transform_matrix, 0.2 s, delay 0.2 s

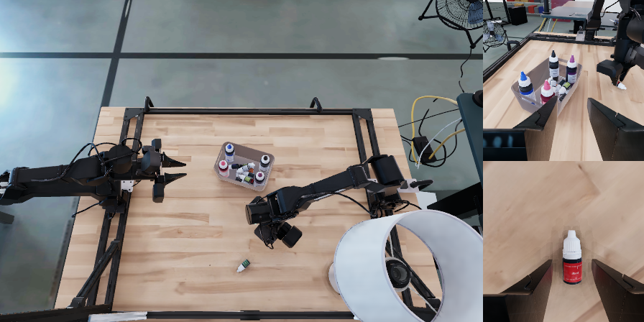R -98 -68 25, -12 12 -98, 67 74 1, 36. L 43 210 193, 15 -93 -34, -99 -17 0, 27. Camera -293 31 1006, 41 0 -91, 0 -100 0
right matrix: -0.732 0.670 -0.122 -0.098 0.659 0.742 0.123 -0.068 0.173 0.010 -0.985 0.025; gripper: 0.036
left matrix: 0.060 -0.986 0.155 0.043 -0.331 -0.166 -0.929 0.210 0.942 0.005 -0.336 0.193; gripper: 0.027

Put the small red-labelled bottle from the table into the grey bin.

right matrix: -0.736 0.666 -0.122 -0.099 0.654 0.746 0.123 -0.067 0.172 0.011 -0.985 0.016; gripper: 0.006
left matrix: 0.060 -0.986 0.153 0.042 -0.330 -0.165 -0.930 0.210 0.942 0.006 -0.335 0.194; gripper: 0.026
